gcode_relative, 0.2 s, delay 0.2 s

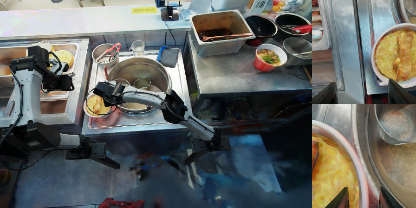R 263 200 167, 41 33 -85, 30 -93 -22, 33. L 255 377 324, 26 -1 -96, -5 -100 -1, 53. Camera -188 -34 968, 46 -2 -89, -6 -100 -1

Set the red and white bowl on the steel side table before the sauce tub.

T1 G91 G1 X0.0 Y0.0 Z0.0 A0.0 B0.0 C0.0 S31.7
T2 G91 G1 X0.0 Y0.0 Z0.0 A0.0 B0.0 C0.0 S53.9
